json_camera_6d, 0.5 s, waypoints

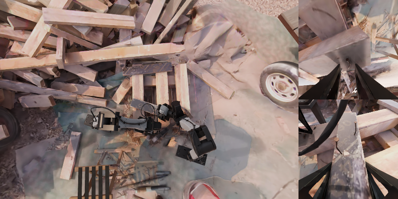R 72 88 1162, -73 -11 68, 33 -92 20, 75. L -78 183 1138, -30 13 95, -34 91 -23, 34. Camera 1168, 0 -21 -98
{"right": {"position": [0.072, 0.088, 1.162], "rotation": [-0.603, -0.368, -0.708, 0.326, -0.923, 0.202], "gripper": 0.075}, "left": {"position": [-0.078, 0.183, 1.138], "rotation": [0.893, 0.389, 0.225, -0.338, 0.911, -0.235], "gripper": 0.034}}

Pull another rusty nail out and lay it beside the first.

{"right": {"position": [0.086, 0.103, 1.184], "rotation": [-0.647, -0.433, -0.628, 0.372, -0.898, 0.235], "gripper": 0.034}, "left": {"position": [-0.065, 0.151, 1.093], "rotation": [0.939, 0.342, -0.040, -0.342, 0.918, -0.200], "gripper": 0.042}}
